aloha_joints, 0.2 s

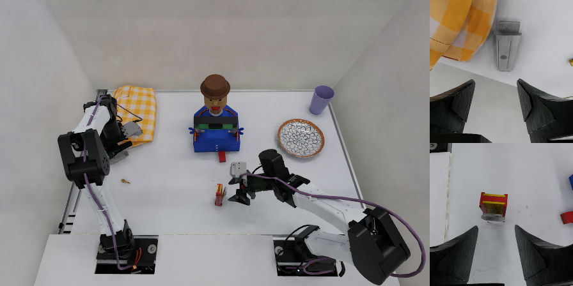R joints 34 67 30 -2 -46 -31, 179 -53 105, 3 90 -43, 100 -4 0, 57. L joints 12 120 95 -63 -8 68, 371 443 59, -2 16 -99, -83 -55 -7, 68. Camera -139 -17 935, 53 2 -85, 1 -100 -2
[0.205, 2.095, 1.653, -1.106, -0.148, 1.193, 0.71, 0.589, 1.172, 0.526, -0.036, -0.811, -0.549, 0.59]

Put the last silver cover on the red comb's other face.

[0.210, 2.122, 1.655, -1.169, -0.178, 1.214, 0.71, 0.589, 1.172, 0.526, -0.036, -0.811, -0.549, 0.60]
